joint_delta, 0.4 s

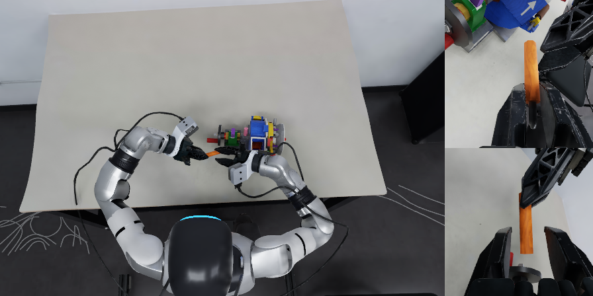R joints -26 -51 27 -13 6 -16 42, 287 -25 163, 32 90 -31, 64 4 77, 29. L joints -75 49 -48 16 -85 77 -34, 287 17 162, -6 -77 -64, -70 -42 58, 11. Camera -10 -36 1051, 34 0 -94, -1 -100 -1

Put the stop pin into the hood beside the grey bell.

R477529522522476504497501 L500500500500500500500489
